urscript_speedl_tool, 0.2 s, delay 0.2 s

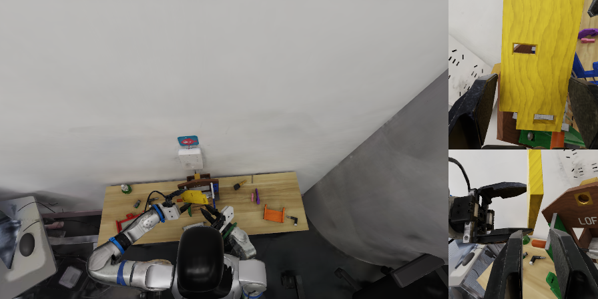R -59 933 189, -75 1 66, 58 49 65, 20. L -129 934 232, 75 31 59, 33 60 -73, 54. Camera 1205, 2 90 43, 100 -2 0

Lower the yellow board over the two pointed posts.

speedl(in_tool([0.003, -0.001, 0.035, 0.01, 0.01, 0.01]), a=5) # right
rq_move(196) # right
speedl(in_tool([0.000, 0.000, 0.000, 0.00, 0.00, 0.00]), a=5) # left
rq_move(213) # left
